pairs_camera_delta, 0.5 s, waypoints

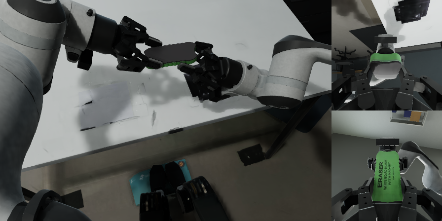R 45 -127 650, -87 -21 -45, 2 89 -46, 47. L -25 -134 632, 86 21 46, -2 -89 45, 48. Camera 769, 0 -51 -86

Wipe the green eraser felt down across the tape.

R: position x=-2 y=-5 z=+1 rotation rx=+38.5 ry=-1.2 rz=-0.4 grip=-40 | L: position x=-2 y=+9 z=-1 rotation rx=+38.3 ry=-1.1 rz=+0.3 grip=-39
